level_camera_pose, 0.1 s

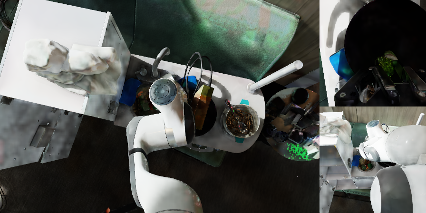R 86 947 152, 22 97 3, -31 10 -94, 40. Camera 1051, 0 99 17, 100 0 0
R522737288522597503469510406040

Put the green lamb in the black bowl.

R522738291524597504468512406055
